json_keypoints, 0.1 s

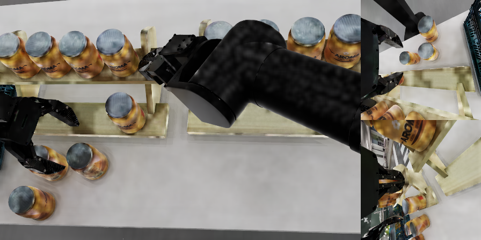R 554 22 153, 43 58 -69, -80 60 0, 0. L 393 188 118, -7 -33 -94, 98 -19 -1, 84. Camera 158 -192 853, 35 19 -92, 4 -98 -19
{"right": {"points": [501.7, -47.1, 235.4, 561.9, 16.3, 152.6, 545.9, 28.3, 152.6]}, "left": {"points": [401.5, 227.9, 230.7, 444.1, 177.8, 117.6, 341.7, 197.9, 118.3]}}

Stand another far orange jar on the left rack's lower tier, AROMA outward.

{"right": {"points": [497.3, -48.8, 227.9, 555.5, 13.2, 142.6, 539.5, 25.1, 142.7]}, "left": {"points": [400.0, 229.3, 222.4, 440.9, 177.7, 109.4, 339.2, 201.3, 110.0]}}
